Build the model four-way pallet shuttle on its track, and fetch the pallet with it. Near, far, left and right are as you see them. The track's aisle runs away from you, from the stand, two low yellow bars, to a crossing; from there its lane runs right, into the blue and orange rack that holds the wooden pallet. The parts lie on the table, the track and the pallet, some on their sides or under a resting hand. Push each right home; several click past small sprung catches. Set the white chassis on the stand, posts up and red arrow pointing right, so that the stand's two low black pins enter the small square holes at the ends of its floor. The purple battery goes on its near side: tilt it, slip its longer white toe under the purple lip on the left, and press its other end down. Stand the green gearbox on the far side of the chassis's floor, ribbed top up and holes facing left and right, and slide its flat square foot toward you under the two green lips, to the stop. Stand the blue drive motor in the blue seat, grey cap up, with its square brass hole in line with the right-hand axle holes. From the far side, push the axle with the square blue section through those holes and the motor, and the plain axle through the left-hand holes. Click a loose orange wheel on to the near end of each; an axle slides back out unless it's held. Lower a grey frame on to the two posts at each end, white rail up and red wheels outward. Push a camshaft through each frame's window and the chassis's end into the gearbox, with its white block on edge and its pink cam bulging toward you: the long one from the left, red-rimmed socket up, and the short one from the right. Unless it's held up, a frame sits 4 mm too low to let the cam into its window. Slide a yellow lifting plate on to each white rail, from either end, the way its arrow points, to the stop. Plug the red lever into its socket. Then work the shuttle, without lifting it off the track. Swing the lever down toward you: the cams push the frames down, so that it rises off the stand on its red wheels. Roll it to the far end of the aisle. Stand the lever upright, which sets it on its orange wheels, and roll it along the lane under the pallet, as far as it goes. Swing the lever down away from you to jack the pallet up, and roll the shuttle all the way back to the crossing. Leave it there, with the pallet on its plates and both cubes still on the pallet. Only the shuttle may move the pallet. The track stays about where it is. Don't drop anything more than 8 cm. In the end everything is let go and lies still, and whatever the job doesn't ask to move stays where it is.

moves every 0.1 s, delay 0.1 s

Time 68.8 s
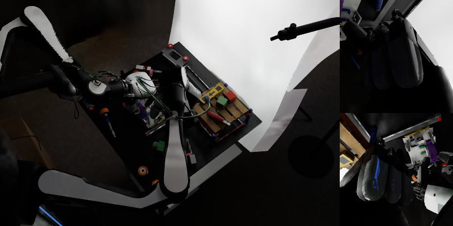C560 R499746392432573504437444447087 L479764410531585457581500558024

L515494503
L511499504
L508504503
L504506502
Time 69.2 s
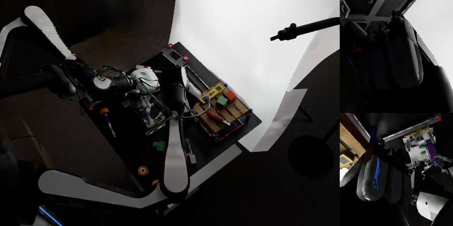C560 R499746392432573504437444447087 L483763412531585457581500559025

L502507501
L499507498
L497506496
L496505496
